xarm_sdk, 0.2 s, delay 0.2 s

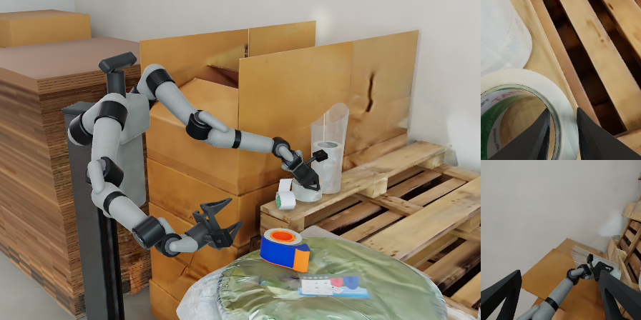R 535 -355 248, 53 78 33, 38 13 -92, 68. L 604 308 70, 44 50 -74, 66 -74 -11, 23. Camera 1008 -1587 874, -32 88 -34, 94 35 0
right.set_servo_cartesian([534.7, -354.7, 248.3, -70.1, -13.0, -39.0])
right.set_gripper_position(645)
left.set_servo_cartesian([604.3, 308.4, 69.7, -171.6, -41.3, 36.3])
left.set_gripper_position(222)

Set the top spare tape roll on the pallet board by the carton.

right.set_servo_cartesian([534.7, -354.4, 248.0, -70.2, -12.9, -39.0])
right.set_gripper_position(646)
left.set_servo_cartesian([600.9, 313.0, 56.1, -172.0, -41.7, 37.1])
left.set_gripper_position(0)
